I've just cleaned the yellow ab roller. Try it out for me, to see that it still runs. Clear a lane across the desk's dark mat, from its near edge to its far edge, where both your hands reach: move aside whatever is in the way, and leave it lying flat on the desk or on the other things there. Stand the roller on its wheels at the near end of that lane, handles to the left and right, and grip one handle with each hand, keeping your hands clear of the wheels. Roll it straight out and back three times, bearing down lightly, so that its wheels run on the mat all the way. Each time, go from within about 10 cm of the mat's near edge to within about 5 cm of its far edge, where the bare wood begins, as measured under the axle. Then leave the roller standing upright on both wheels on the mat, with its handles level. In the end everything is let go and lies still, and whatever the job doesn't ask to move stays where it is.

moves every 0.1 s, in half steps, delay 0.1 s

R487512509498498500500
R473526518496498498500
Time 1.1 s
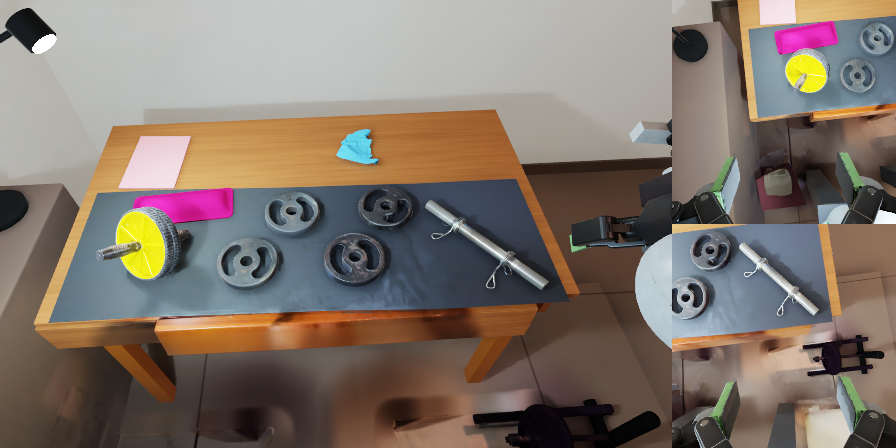C551 R591628341499589546600502499087e577580193 L372593340502589545600498499087e423568207

R453542532494496499500
R438554544492496497500
R432558550490496499500
R428560552490498499500
R428560552490498501500
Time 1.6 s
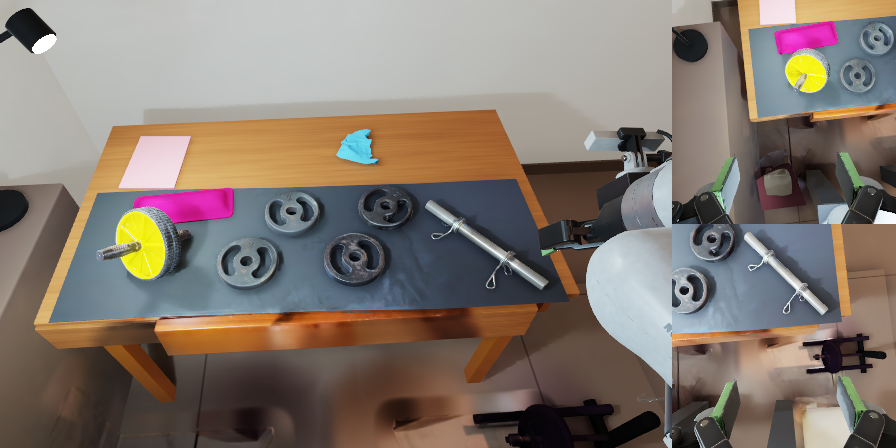C551 R583636346500591542600499502087e578575199 L372593340502589545600498499087e423568207

R426560553490498501500
R445540541492498503500
R443538541492498503500
R442536545492498503500
R432542550492498503500
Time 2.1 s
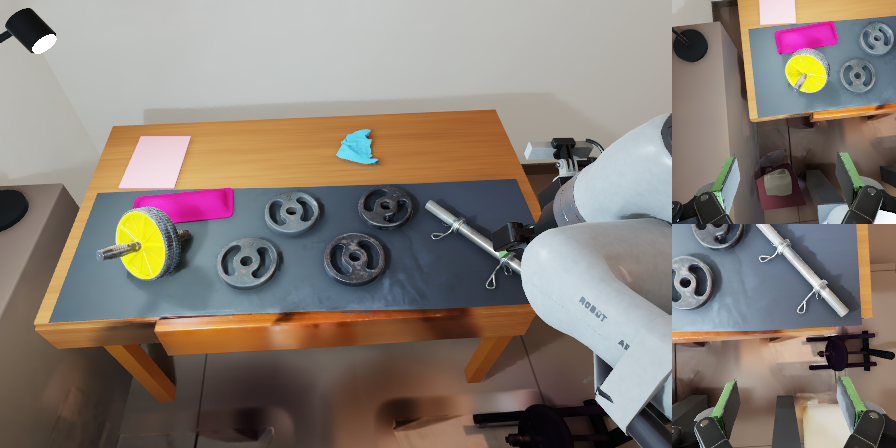C551 R573647353500593537600497506087e579565212 L372593340502589545600498499087e423568207

R443532541494500503500
R440538545492500503495
R438540548490500503495
R430546552490498503495
R442534543492500503500
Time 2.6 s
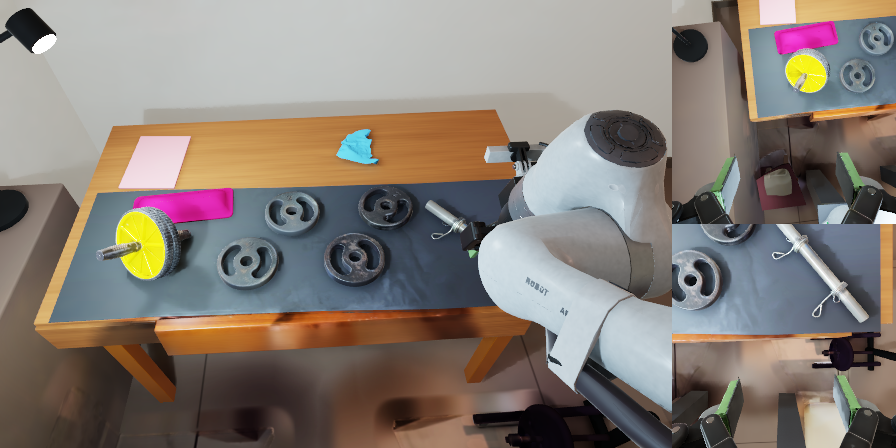C551 R564655359501595532600496508082e578559225 L372593340502589545600498499087e423568207

R440540547492500503500
R438542548492500503500
R430548552492498503500
R444536543494500503500
R440540545492500503500
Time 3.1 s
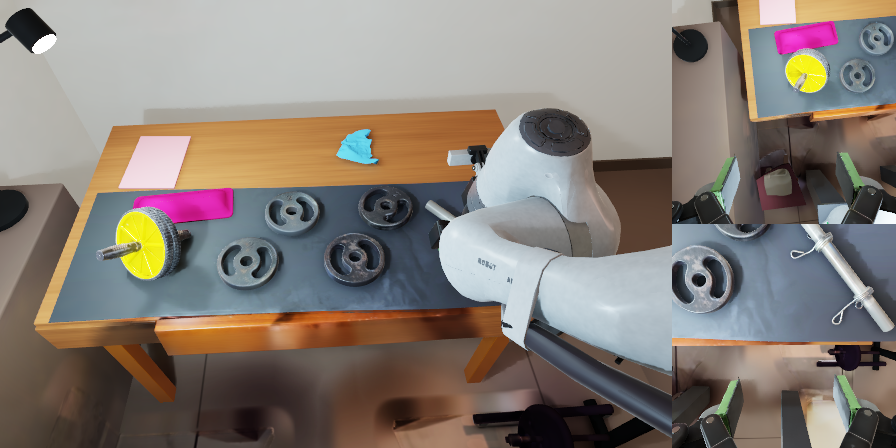C551 R554664365501596528599496511082e575555241 L372593340502589545600498499087e423568207

R438544548492498503500
R432548552492498501500
R445538543494498501500
R444542547492498501500
R444544551494498499500
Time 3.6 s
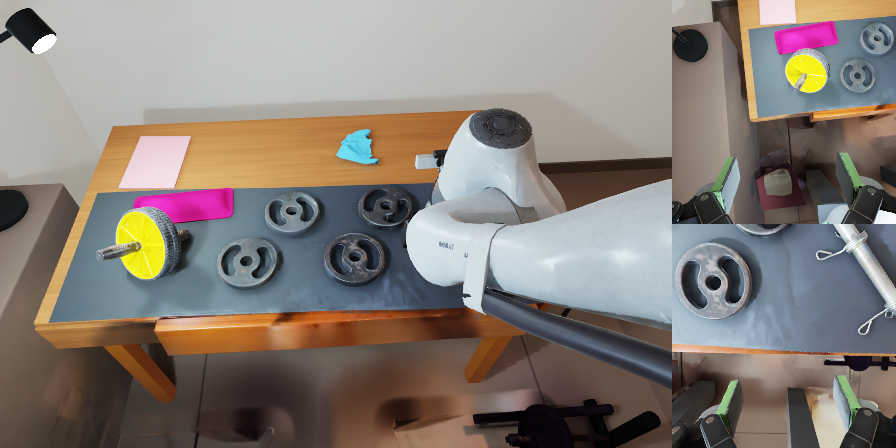C551 R544672371499598522599498514082e573554256 L372593340502589545600498499087e423568207

R437548556492498499500
R450538547
R446542547494498499495
R444546549494498497495
R436550554494496497500
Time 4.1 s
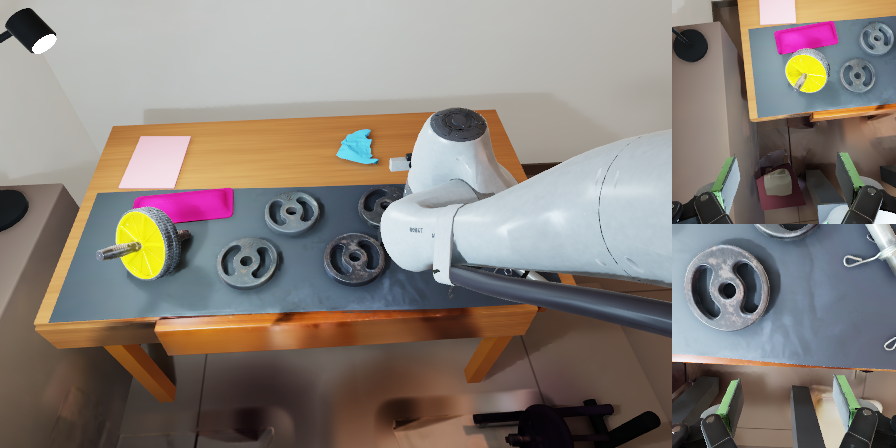C551 R535681377499599517599499516079e570557271 L372593340502589545600498499087e423568207

R449538543496498496500
R448542545494498499500
R448546547492498497500
R440550551492496497500
R451538540492498497500
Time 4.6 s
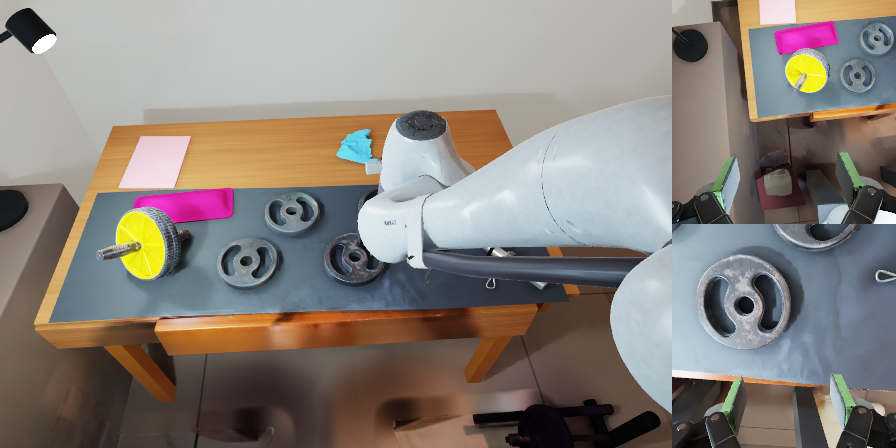C551 R526689384499599513598499519077e567561285 L372593340502589545600498499087e423568207

R449546543492498497500
R449552543492498497500
R444558547492496497500
R455544538494498497500
R459548536492498497500
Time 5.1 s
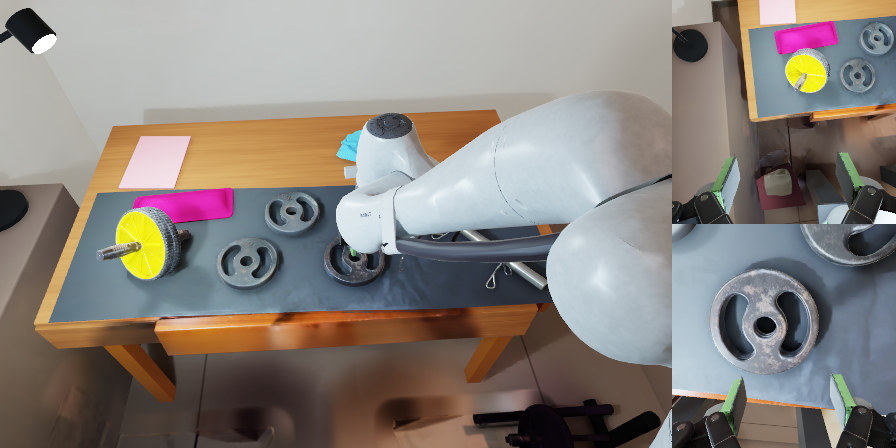C551 R517699390498600507597500522077e563569297 L372593340502589545600498499087e423568207

R467548533492498497500
R471546531494498497500
R472542528494496497500
R476536526496496496500
R484522519
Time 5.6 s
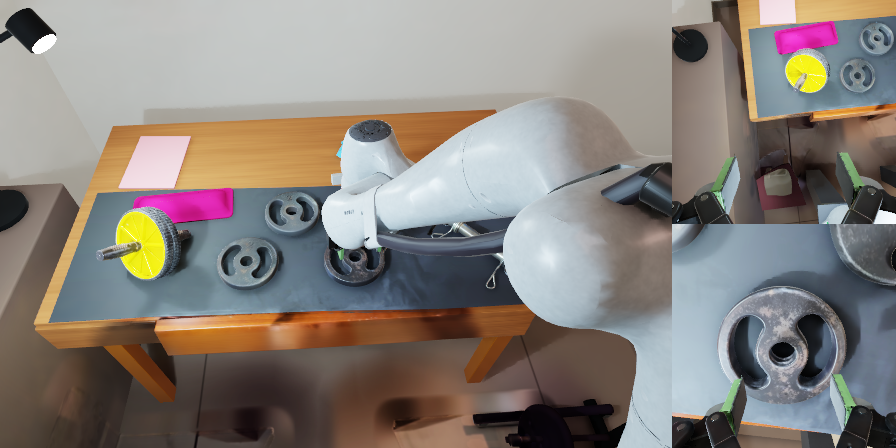C551 R511708394498600503597501524077e560577306 L372593340502589545600498499087e423568207

R489518515
R495514510498498496500
R499514508
R499514508
R499514510
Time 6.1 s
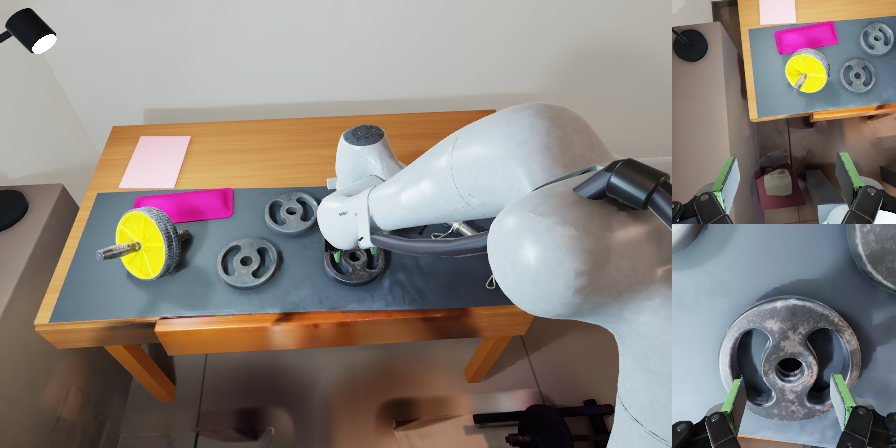C551 R509713395498600501597502524077e559581310 L372593340502589545600498499087e423568207

R499516510498496496500
R499512510
R499508510
R501502508
R501498508
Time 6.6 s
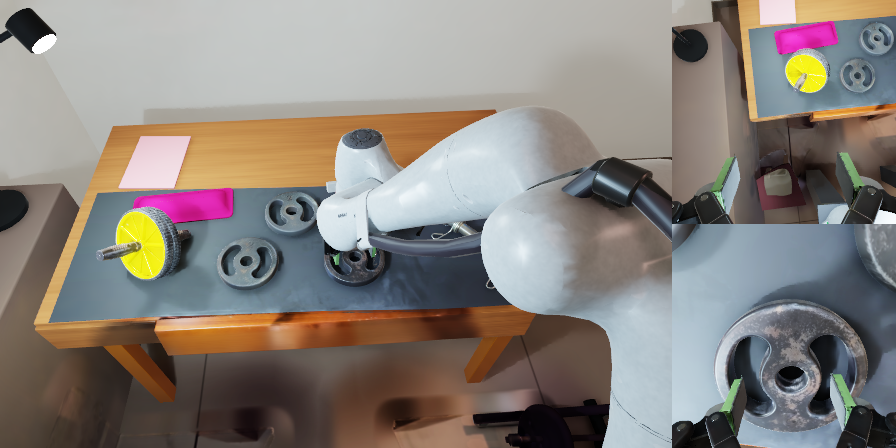C551 R509716396498600500597502524077e559583312 L372593340502589545600498499087e423568207

R501496506
R501494506
R500496504
hold
hold
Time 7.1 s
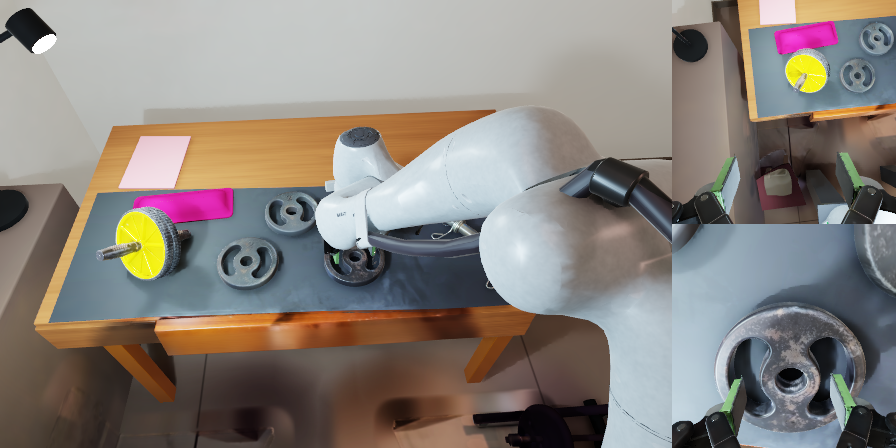C551 R509715396500600500597500526077e558583312 L372593340502589545600498499087e423568207

hold
hold
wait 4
R502512502
R502524502
R502534502
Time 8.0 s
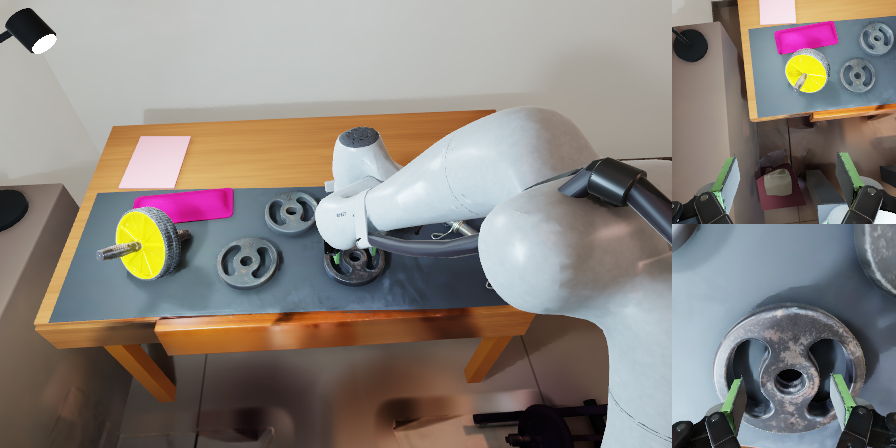C551 R509716396500600499597500526077e558583313 L372593340502589545600498499087e423568207

R500542502
R496532504
R497520506
R495508506
R497500506
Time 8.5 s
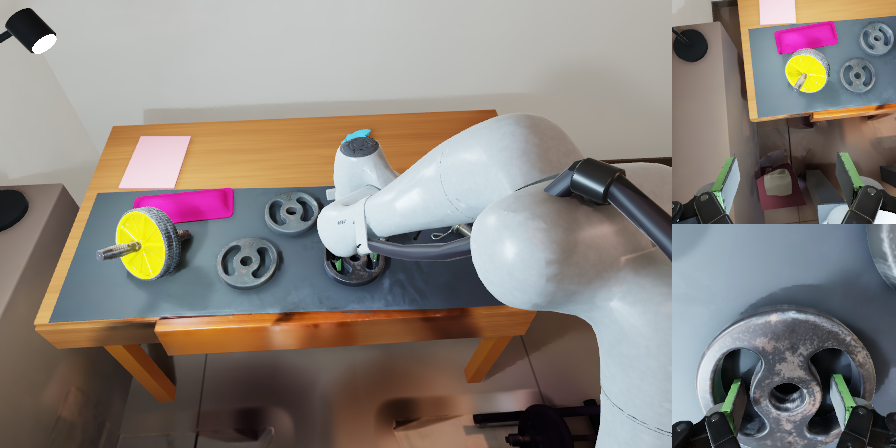C551 R510722396501600498597500526077e558586315 L372593340502589545600498499087e423568207

R496498504
R496498504
R498500502502500500460
R500500500502500500460
R500500498502502500460
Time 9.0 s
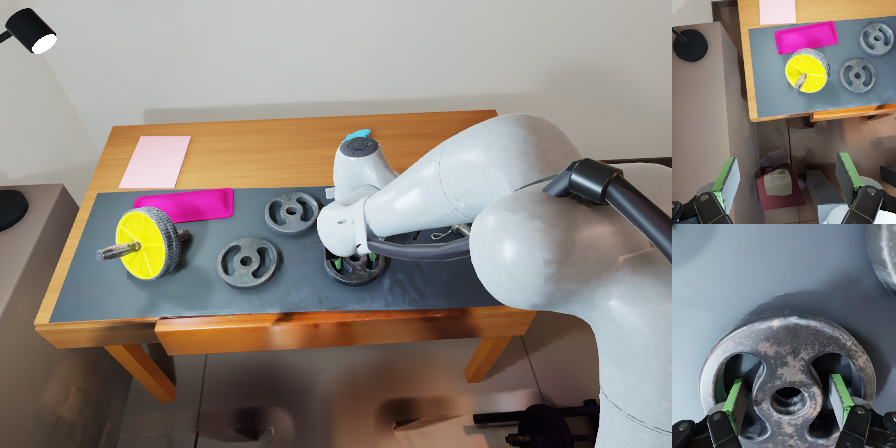C551 R510721397500600500596500526068e558586315 L372593340502589545600498499087e423568207

R502506496500502500460
R501502494500502500460
R501502494500502500460
R501502494500502500460
R501502494
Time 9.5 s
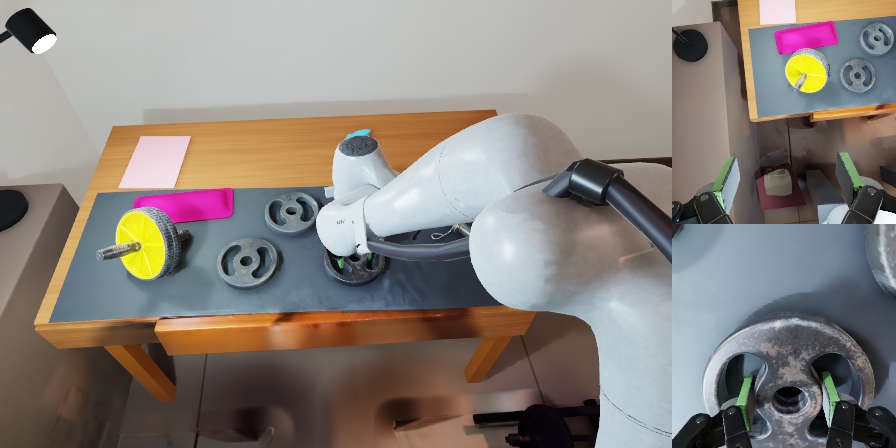C551 R509721397500600500596500527059e557586314 L372593340502589545600498499087e423568207

R501502494
R501502494
R501502494
R501488494
R501472494
R501454494
R501436494
R501416494
R501398494
R501382494
R500370496
R496372500
R494382501
R492396499503502506490
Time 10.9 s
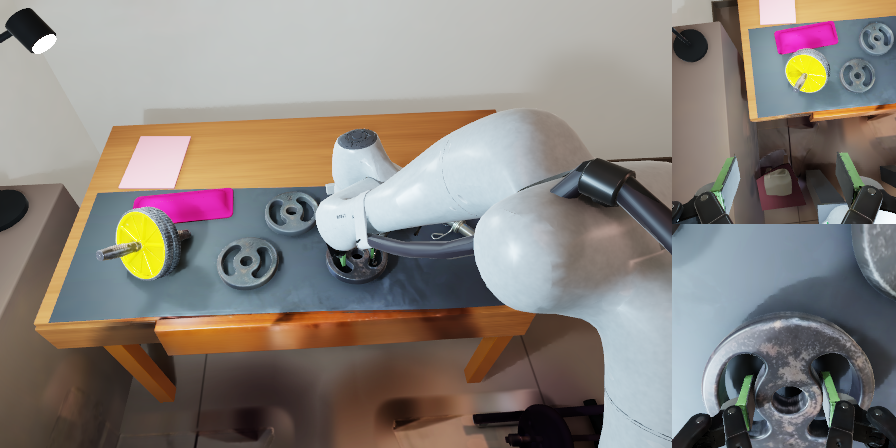C551 R511717397502600499596498527059e558584313 L372593340502589545600498499087e423568207

R492406497503502506490
R490412497501502506490
R490412497501502506490
R490412503503502506490
R493418509506500505490
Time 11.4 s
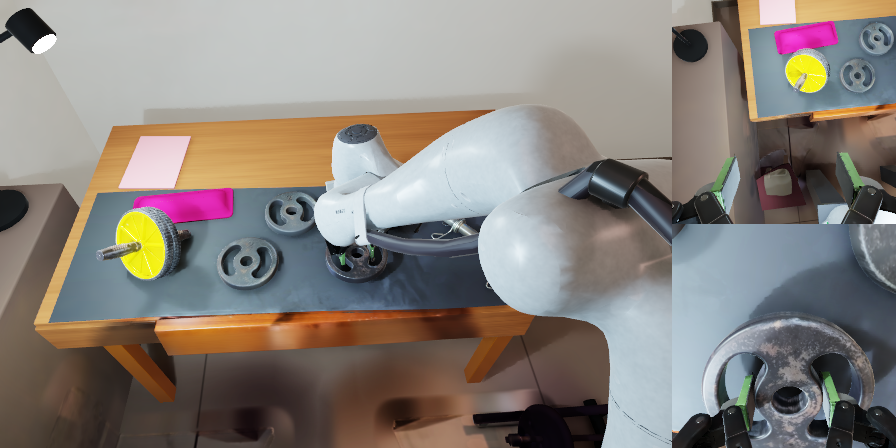C551 R510714395502600497597499526059e558582311 L372593340502589545600498499087e423568207

R499432514506500503490
R501452516506500501490
R503474514
R499496510
R497510506
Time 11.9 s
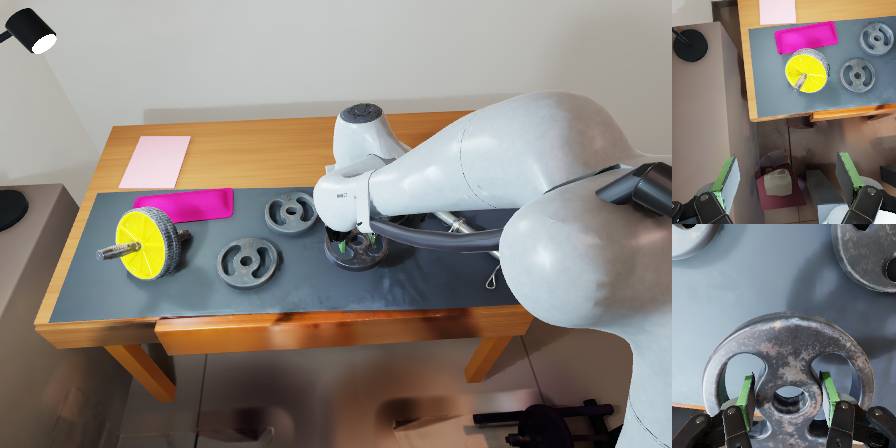C551 R510703396501600499597500526059e560577307 L372593340502589545600498499087e423568207

R495516506
R493514509
R493510511
R491506513
R491502513
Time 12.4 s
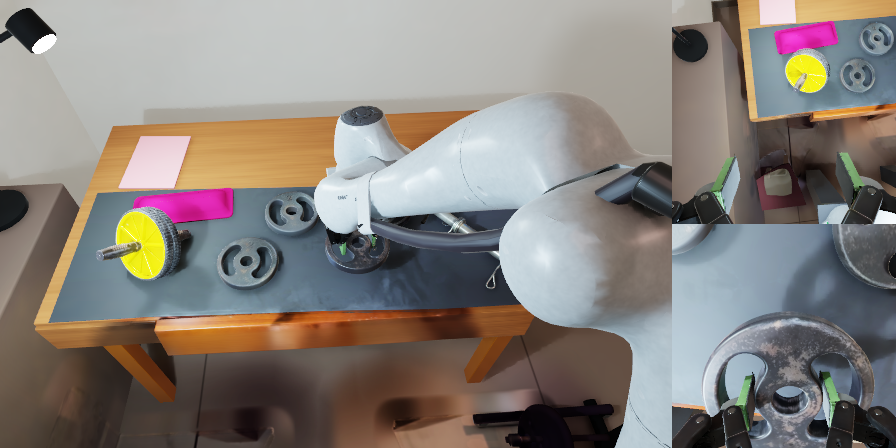C551 R510704395501600499597500526059e560577307 L372593340502589545600498499087e423568207

R493498513
R495498510
R497498506
hold
hold
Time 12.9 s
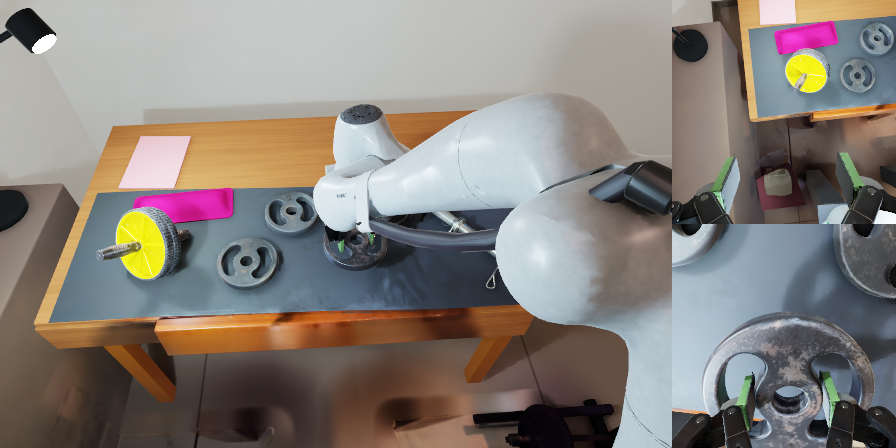C551 R509704397500600500597500525059e560578308 L372593340502589545600498499087e423568207

R502502496
R504500496
R506500497
R506500497
R506500497
R506500497
R504498498
R504498498
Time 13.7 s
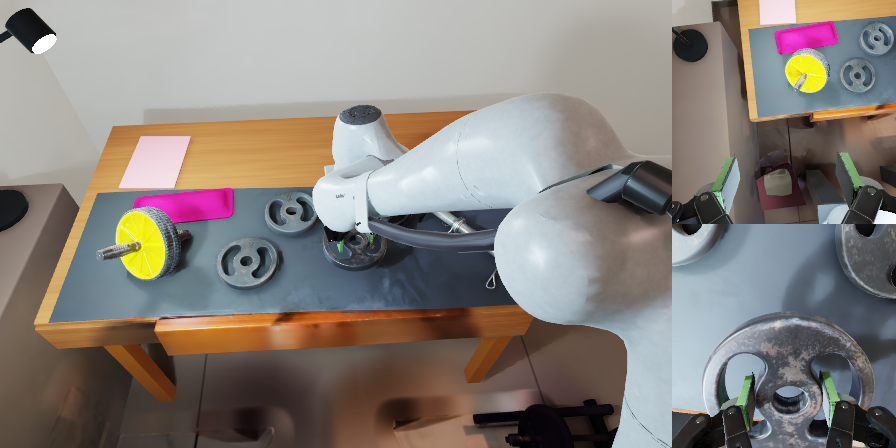C551 R509705397500600499597500526059e560578308 L372593340502589545600498499087e423567207

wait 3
R519498510 L503510506498492496500
R536498523 L505518512495486494500
R560498541 L508530519495476490500
R575496556 L510538527493470489500
R582496563 L511542531493466489500
R582500567 L509544533493466487500
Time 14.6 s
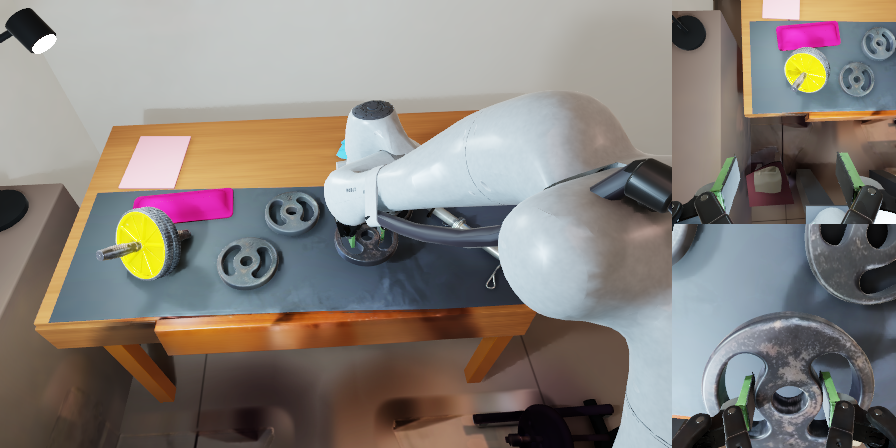C551 R517704401502600500597499525059e561578309 L374597342502590543599494508087e423567209

R578504568 L509544533493464487500
R572508568 L507544534493464487500
R547510552 L504532526495472490500
R547510552 L504530526495472490495
R549510554 L506532528497470488495
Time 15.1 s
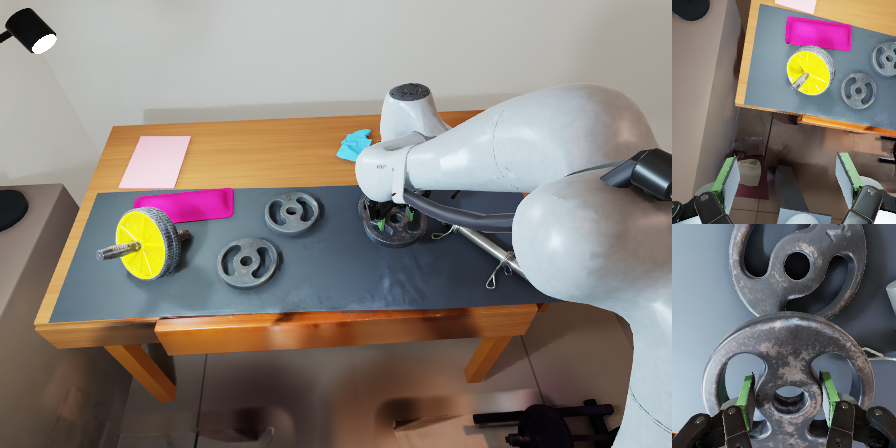C551 R533703411502600500597498525059e566581312 L376605347500592538596488527087e426564214

R559508559 L509536529497466488495
R547508550 L506530526497472490500
R553508554 L506532526497472490500
R557510555499500506490 L506532528495470490500
R563510561499498506490 L509536531495466488500
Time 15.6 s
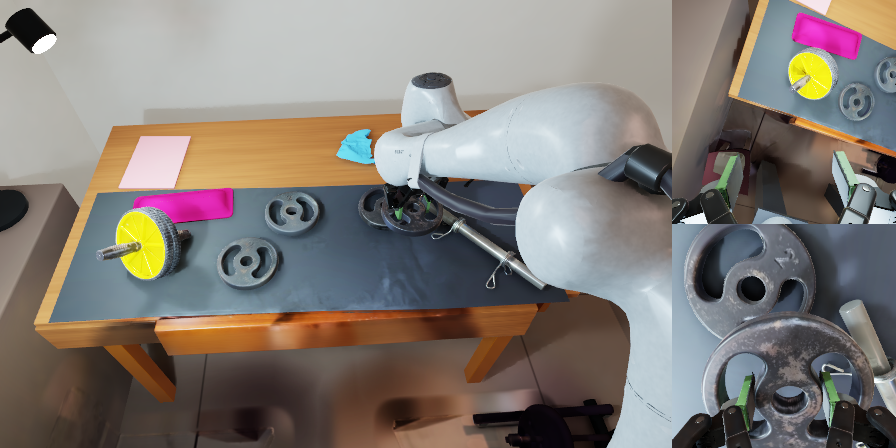C551 R544703419503600500597497525059e569584316 L377611350500594535589484543082e427562218

R548512550499498506490 L506530526497472490500
R553512554 L506532528497472492500
R555512555 L506534528497470490500
R563512561499500506490 L509538529495466490500
R549512552 L506530526497472492500
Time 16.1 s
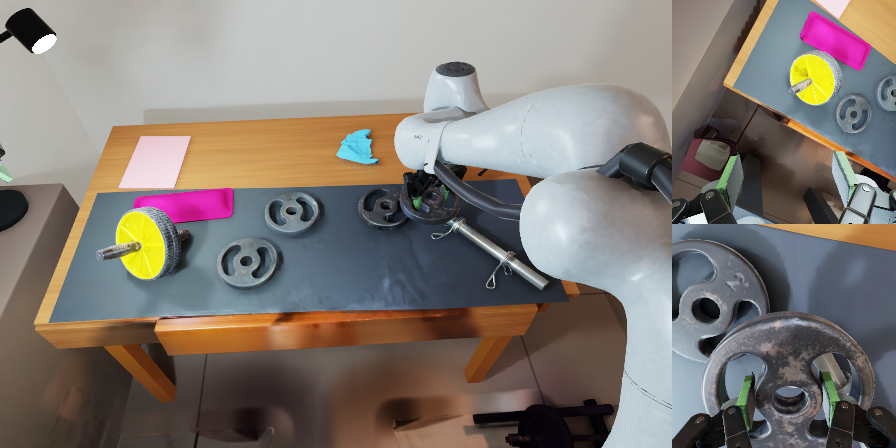C551 R555703427502600500597498526059e573589319 L379617354498595532579482558082e428560223

R555514555 L504532528497472492495
R559516557 L505534530497468492495
R566516563 L507538532497464490495
R551516554 L506530526497472492500
R557518557 L506532526497472492500
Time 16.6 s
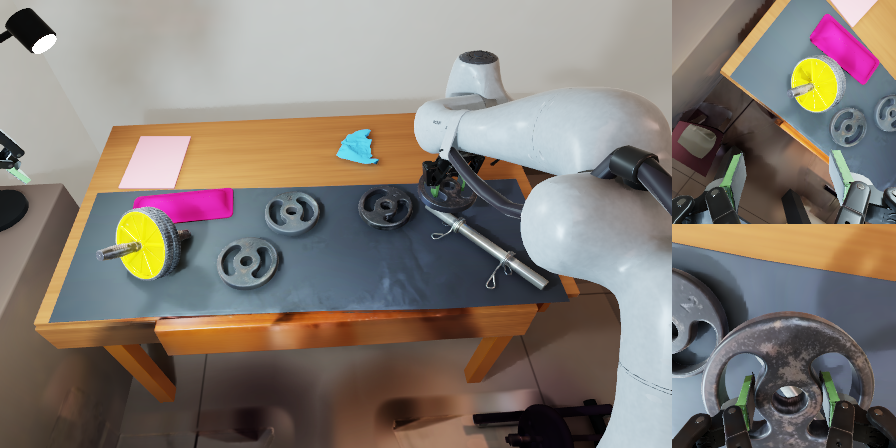C551 R567702436502600500597498526059e577595323 L380623358497596528567481572077e429558228

R559518559 L506532528497470492500
R568518564 L507536532497464490500
R553520554 L506530526497472492500
R548544550 L509540531497466492500
R542568545 L509548537495458490500
